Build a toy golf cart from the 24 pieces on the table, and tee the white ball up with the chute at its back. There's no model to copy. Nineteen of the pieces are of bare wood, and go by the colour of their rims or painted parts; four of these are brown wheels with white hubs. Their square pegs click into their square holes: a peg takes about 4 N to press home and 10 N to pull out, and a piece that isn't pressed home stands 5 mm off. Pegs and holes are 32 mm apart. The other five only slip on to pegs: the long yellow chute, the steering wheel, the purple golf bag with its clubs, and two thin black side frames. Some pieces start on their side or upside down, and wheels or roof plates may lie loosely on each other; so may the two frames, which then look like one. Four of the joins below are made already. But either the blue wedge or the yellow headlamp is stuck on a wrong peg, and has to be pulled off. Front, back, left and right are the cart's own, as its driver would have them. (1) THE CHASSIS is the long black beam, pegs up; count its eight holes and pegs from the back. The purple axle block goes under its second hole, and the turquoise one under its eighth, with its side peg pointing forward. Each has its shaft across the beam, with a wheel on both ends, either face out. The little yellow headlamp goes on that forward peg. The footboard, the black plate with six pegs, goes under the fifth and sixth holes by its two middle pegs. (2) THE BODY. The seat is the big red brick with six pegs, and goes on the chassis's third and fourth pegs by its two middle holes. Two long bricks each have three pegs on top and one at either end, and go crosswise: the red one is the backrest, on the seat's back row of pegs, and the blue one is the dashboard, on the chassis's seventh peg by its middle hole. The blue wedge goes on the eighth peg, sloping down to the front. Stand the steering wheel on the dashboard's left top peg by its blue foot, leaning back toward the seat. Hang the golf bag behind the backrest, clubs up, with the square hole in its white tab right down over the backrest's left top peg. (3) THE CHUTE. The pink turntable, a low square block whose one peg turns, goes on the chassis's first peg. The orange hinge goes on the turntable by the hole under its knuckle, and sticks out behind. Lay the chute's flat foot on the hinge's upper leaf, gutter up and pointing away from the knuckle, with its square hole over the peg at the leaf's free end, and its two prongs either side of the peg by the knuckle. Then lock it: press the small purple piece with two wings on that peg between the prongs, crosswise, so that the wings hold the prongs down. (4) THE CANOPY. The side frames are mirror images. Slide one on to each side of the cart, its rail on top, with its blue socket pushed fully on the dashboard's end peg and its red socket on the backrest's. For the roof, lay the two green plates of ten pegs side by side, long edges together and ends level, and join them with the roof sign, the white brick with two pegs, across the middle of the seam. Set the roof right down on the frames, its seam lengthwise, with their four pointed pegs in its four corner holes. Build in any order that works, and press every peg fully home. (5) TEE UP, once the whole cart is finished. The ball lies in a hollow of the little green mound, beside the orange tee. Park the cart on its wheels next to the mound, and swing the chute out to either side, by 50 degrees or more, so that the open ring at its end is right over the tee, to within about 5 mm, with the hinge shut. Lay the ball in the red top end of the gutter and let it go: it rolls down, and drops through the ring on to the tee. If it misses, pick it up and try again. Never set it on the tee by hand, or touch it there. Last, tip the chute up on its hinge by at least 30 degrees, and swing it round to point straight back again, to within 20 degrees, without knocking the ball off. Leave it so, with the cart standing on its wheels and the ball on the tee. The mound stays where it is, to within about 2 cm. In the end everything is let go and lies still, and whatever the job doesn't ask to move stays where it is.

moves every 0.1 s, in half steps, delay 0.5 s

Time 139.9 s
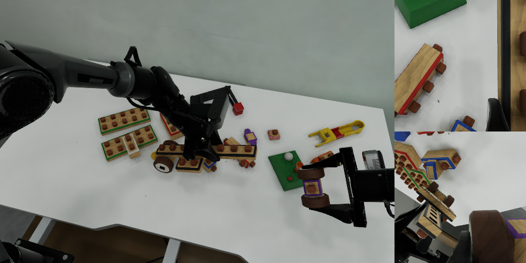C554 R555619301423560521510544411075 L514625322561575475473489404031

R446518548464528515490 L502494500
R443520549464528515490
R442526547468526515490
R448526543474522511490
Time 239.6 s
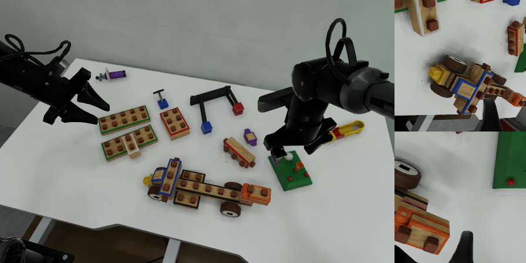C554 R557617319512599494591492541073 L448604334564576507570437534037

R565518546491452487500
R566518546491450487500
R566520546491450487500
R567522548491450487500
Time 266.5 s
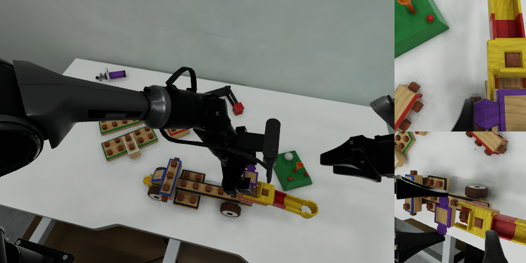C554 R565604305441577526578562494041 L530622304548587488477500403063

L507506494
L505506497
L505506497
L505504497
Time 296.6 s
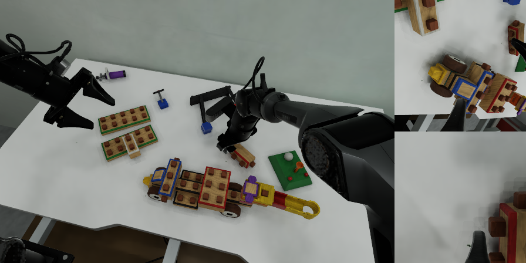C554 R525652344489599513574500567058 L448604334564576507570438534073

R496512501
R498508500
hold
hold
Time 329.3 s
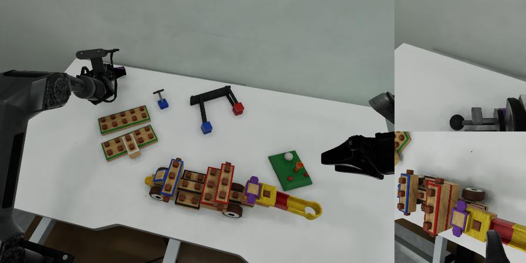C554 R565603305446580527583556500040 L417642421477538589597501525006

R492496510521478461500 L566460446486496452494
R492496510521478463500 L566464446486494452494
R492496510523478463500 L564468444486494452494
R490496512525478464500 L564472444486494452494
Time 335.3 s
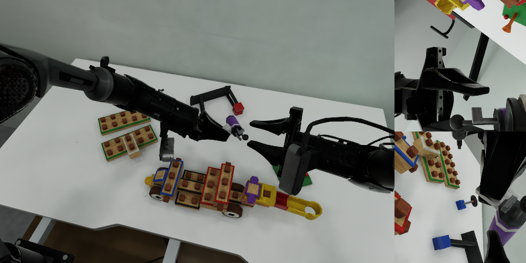C554 R529604323419529551504416554040 L517610324590539483492554584007

R479508517
R476510521496500501500
R480510520
R485510517
R489510515
R491508514
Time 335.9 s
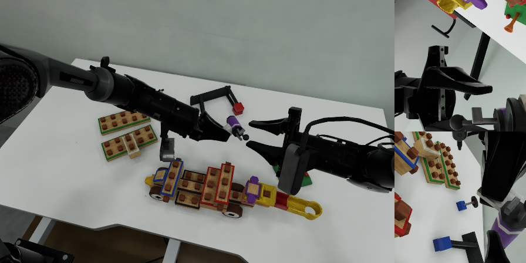C554 R526605324418528550504416554040 L517610324590539483492554584007

R491508514
R489508515
R492506512
R498504509
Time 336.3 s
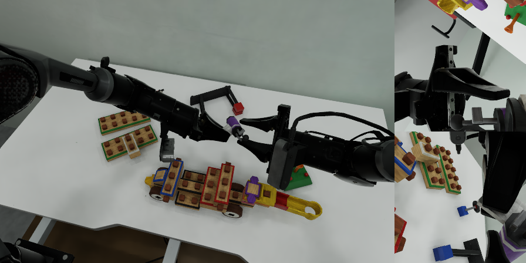C554 R523606325418528549505417555040 L517610324590539483492554584007

R502504508
R503504505
R503502505
R503502504
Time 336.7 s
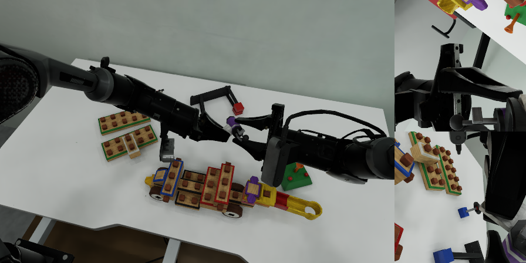C554 R521607327418528550505417556040 L517610324590539483492554584007

hold
hold
hold
R500500500502500500461
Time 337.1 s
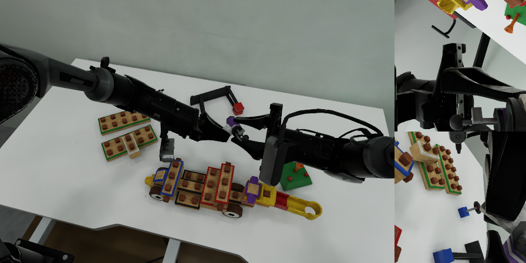C554 R521607327418529550505417556040 L517610324590539483492554584007

R500500500502498500461
R500498500500500500477
R500498500500500500478
R500500500500498500478
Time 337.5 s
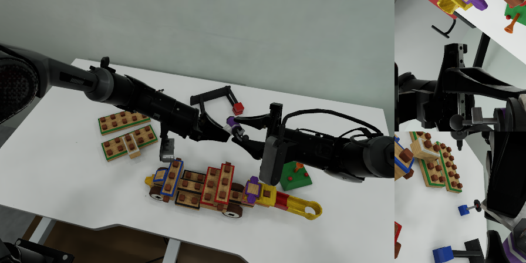C554 R521607328419529550504417555040 L517610324590539483492554584007

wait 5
L500500498500502500514
L500500498500502500510
L500500498500502500506
hold
hold
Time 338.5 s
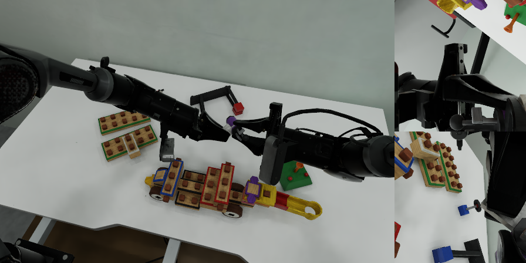C554 R521607328419529550504417555024 L517610324590539483492554584008

hold
hold
hold
hold
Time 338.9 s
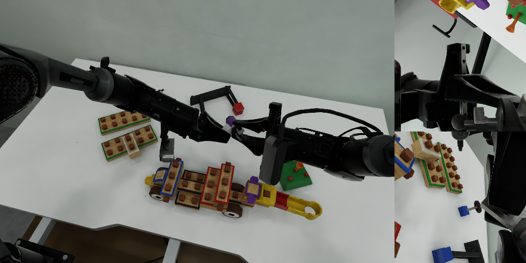C554 R521607328418530549503417555024 L517609324590539482493555583016

hold
L473490508
L446480513
L424476520
L415482522
L414486520
R526500489 L429478512513502502500
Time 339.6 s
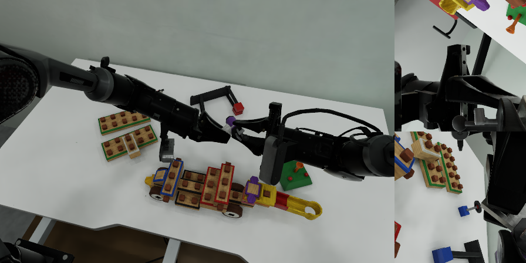C554 R521607328418530549503417555024 L516609324590539482494554584016

R552500477 L444468507527506501500
R554486466492508502490 L454470503539508500500
R541468461487514505490 L459476500543512501500
R519464461480522510490 L459486498546514503500
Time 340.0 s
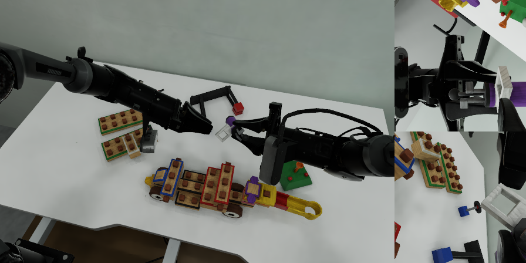C554 R521607328418529549503417555024 L504605328591538482494554584016

R505472464474528511490 L455490501546514503500
R500486469467532511490 L455494501546514505500
R498490472466534513490 L456496503546514505500
R496494470466534513490 L456498503546514507500
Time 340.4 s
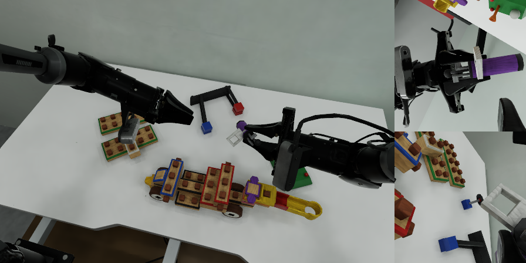C554 R528606323419530551507419558024 L496600330590541486497538592016

R496496470468534513490 L454498503546514507500
R496500468468536513490 L454500503547516509500
R498502468466536513490 L452502506547516511500
R498504468466536513490 L452504506545516511500
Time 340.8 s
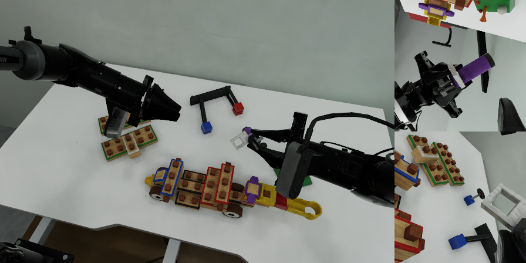C554 R528602316426534558523432569024 L488597330588546490505511599016

R498506470466534513490 L453506508545516511500
R498508468466534513490 L453506508546516513500
R499512467466536515490 L453506508546516513500
R499514465466536515490 L451508508546518515500
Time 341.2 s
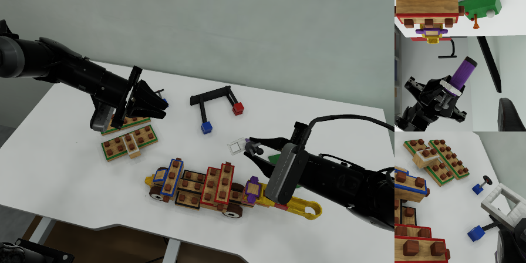C554 R526601311435540564541447574024 L481596331585552494515487598016

R499516465466536513490 L451510508546518515500
R499520465466534513490 L449510508544520517500
R499522465468532513490 L449510508544520517500
R499526467470530512490 L449510508542520518500
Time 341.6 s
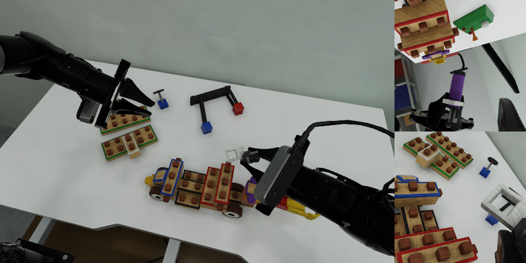C554 R524603305443547567557464574024 L474596331582557498526466590016

R498528468472528512490 L449512510542522518500
R498546468472528512490 L447514509541522520500
R495562466471528510490 L447516509541524520500
R499574476479520506490 L451516508537522519500
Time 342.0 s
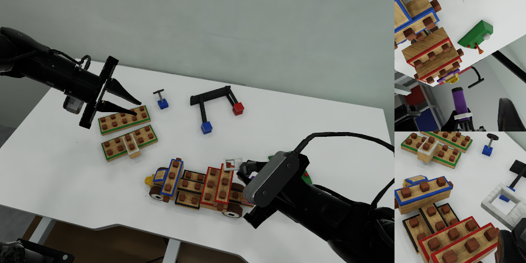C554 R523605300451554568571480568024 L467596332578562502538450578016

R500568488490510502490 L457516509530520516500
R499556496 L465514507525516513500
R495542497500500502490 L471512508521512512500
R495524497 L473516508517512511500
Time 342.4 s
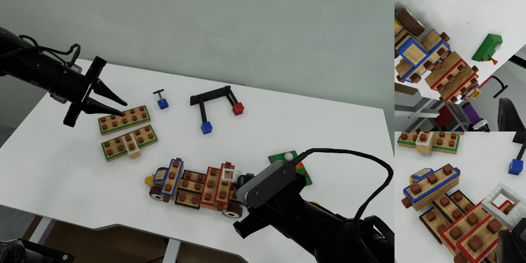C554 R522614294458563566583497556024 L458598333572569506554439558016

R495510497 L475520507512510510500
R495502497 L477520507512510510500
R497502495 L479522506510508508500
R497502495 L481522508507508507500
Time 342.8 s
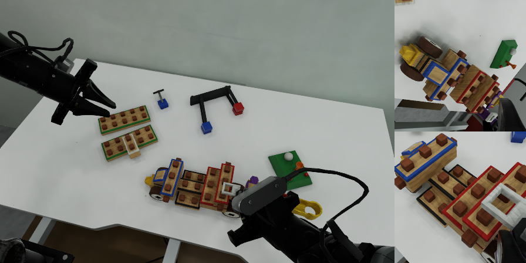C554 R523623294461565566585499552024 L453600333569572507562436545016

R497502495 L481524508507506507500
R497502495 L481524508507506507500
R499502496 L483520508507506507500
L487516507505504505500
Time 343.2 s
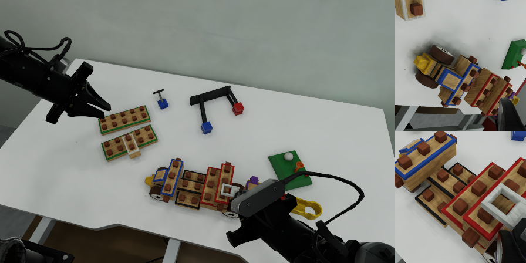C554 R523624294461564566586499552024 L450601333566574507567437538016

L491512506
L493510507
L493510507
L493510507
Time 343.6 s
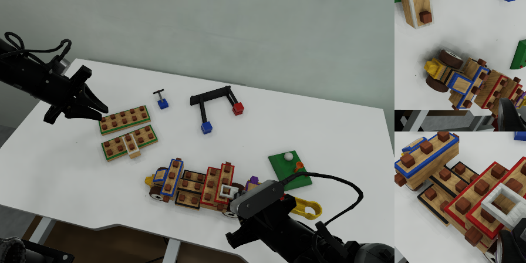C554 R522624293460564565585499553024 L449603333565576506570437535016

L495508507
L497504505
hold
hold
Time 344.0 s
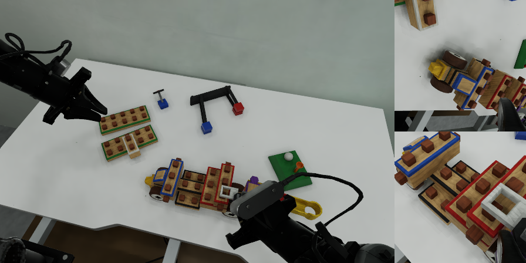C554 R522624293460564565585499553024 L448604333565576506570438534016

hold
R496504501
R490506502
R488506502
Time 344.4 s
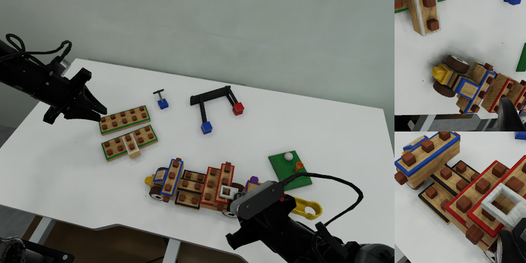C554 R522624293460565565585499553024 L448605334564577507571438533016

R491504504
R493502507
R495498507
R495498507
R497496505
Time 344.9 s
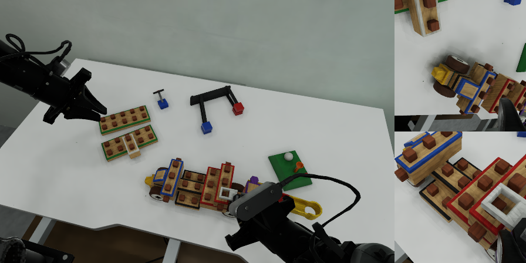C554 R522626292460565564584499554024 L448605334564577507571438533016

R497496505
R497496505
R497496505
R497496505
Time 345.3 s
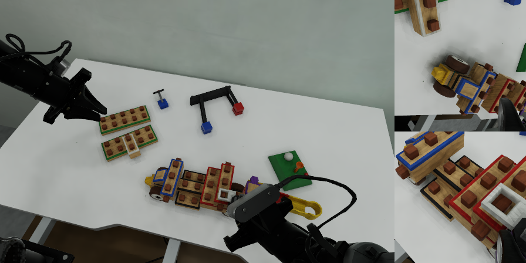C554 R521626292460565564584499554024 L448605334564577507571438533016

R497496505
R497498505
hold
hold
hold
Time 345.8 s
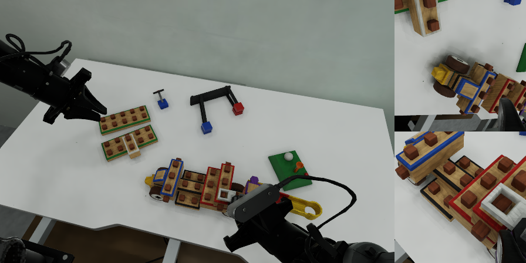C554 R521626293460565565585499553023 L448605334564577507571438533016

hold
R500504500
R500508498
R500510500
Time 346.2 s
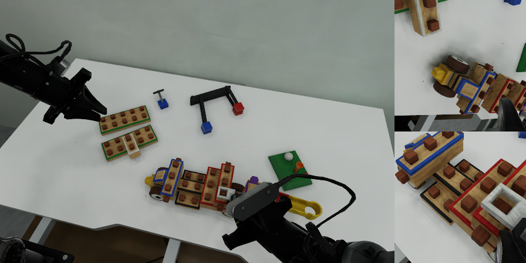C554 R521626293460565565585499553023 L448605334564577507571438533016

R502508502
R502504502
hold
hold
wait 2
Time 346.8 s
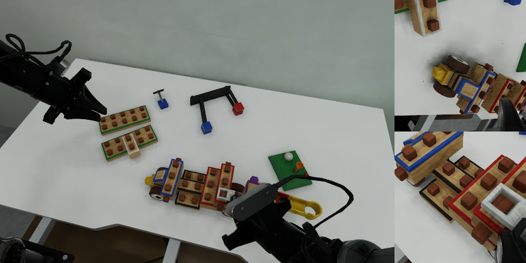C554 R521627293460565565585499553023 L448605334564577507571438533016

hold
hold
R502508498
R502514498496500501490
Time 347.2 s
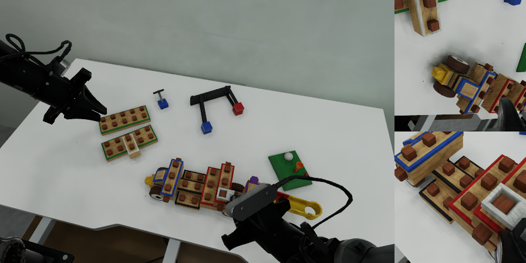C554 R521627293460565565585499553023 L448605334564577507571438533016

R502516498
R503512495
R503506495
R503506495
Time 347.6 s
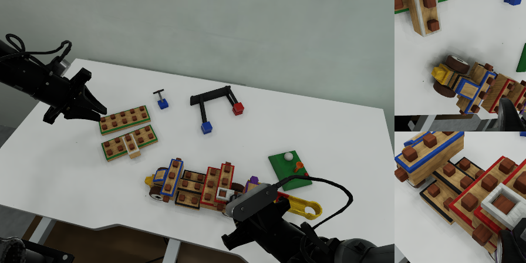C554 R521627293460564565585499553024 L448605334564577507571438533016

R504506497
R502502498
R500500500500500500490
hold
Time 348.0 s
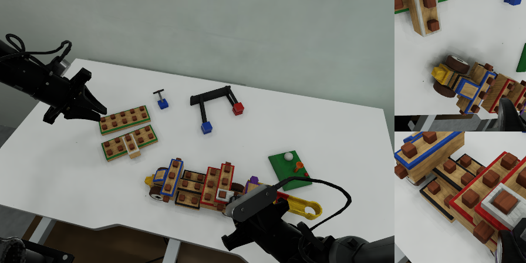C554 R521629293459564565585501553024 L448605334564577507571438533016

hold
hold
hold
R502500500500500498514
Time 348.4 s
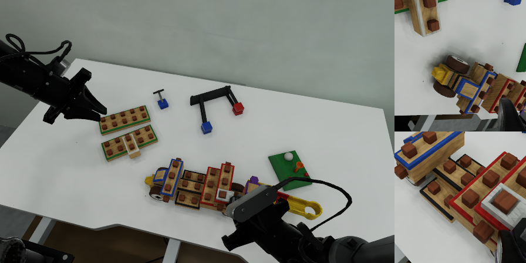C554 R521629293459564565585500553024 L448605334564577507571438533016

R500500500500500498512
R500500500500500498509
hold
hold
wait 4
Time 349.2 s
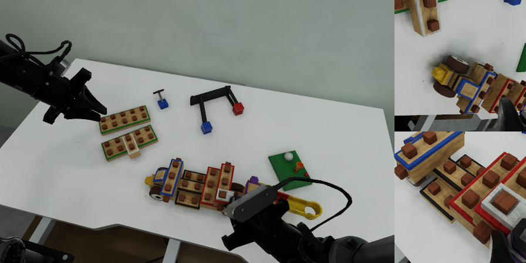C554 R521629293459564565585500553034 L448605334564577507571438533016

hold
hold
hold
hold
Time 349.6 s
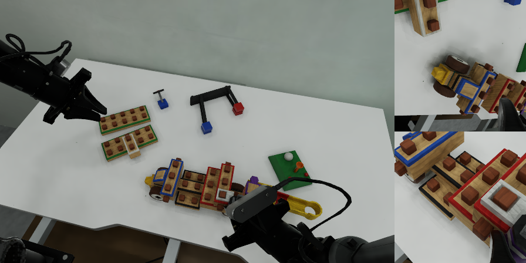C554 R521629293460565564585500553034 L448605334564577507571438533016

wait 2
R512484481 L510508520502496508527
R523466463 L519516541504494518527
R529446461503502505500 L527524560507490525514
R530436469506504509500 L531528569508490529500
R524438479508504511500 L528526566508490527500
R533440493506510507500 L528526566508490529500
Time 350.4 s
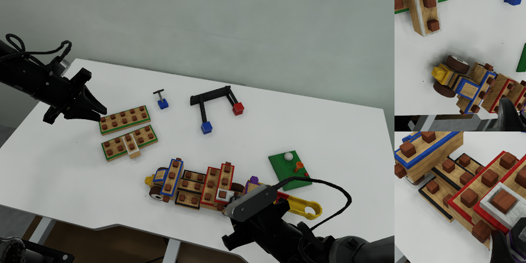C554 R521628293459564565585500553034 L447605335564577507571438533029

R542442506501516506500 L528528568510490529500
R545448511499518504500 L526526566510490527500
R549456519492520502500 L526528568510490529500
R552462524486522501500 L529530572510490531500
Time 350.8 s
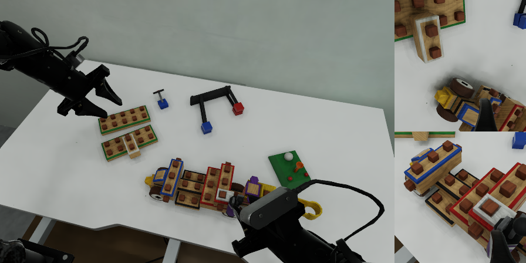C554 R525614289456557570586503551034 L453610346549586512579450535042

R545472519485518499500 L527524562510492527500
R544480517480516500500 L527528562509492525500
R547484519476518501500 L528530566510490527500
R542486516476516503500 L527528562511492524500
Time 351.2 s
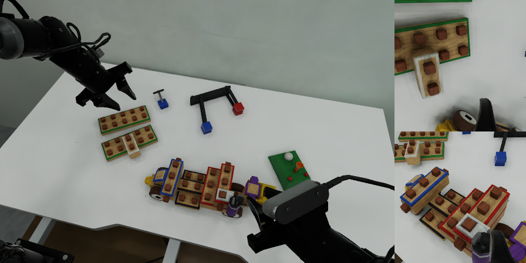C554 R532605292463556574591506542034 L457616356534592517584462538042

R542490514474514503500 L527532562511492526500
R542494514472512504500 L527536564511492526500
R540496514472510504500 L529536561510492527500
R537502513471510508500 L528542558507492525500
